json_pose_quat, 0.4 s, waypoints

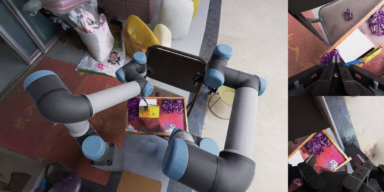R 328 -306 312, -2 2 -100, -66 -75 0, 85. L 431 65 180, 1 0 -100, -69 -73 -1, 1. Camera -176 13 1062, 52 3 -86, 2 -100 -2
{"right": {"position": [0.328, -0.306, 0.312], "rotation": [0.005, -0.937, 0.350, 0.013], "gripper": 0.085}, "left": {"position": [0.431, 0.065, 0.180], "rotation": [0.003, -0.929, 0.370, -0.003], "gripper": 0.001}}

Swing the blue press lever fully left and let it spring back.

{"left": {"position": [0.431, 0.066, 0.167], "rotation": [0.004, -0.929, 0.369, 0.001], "gripper": 0.000}}
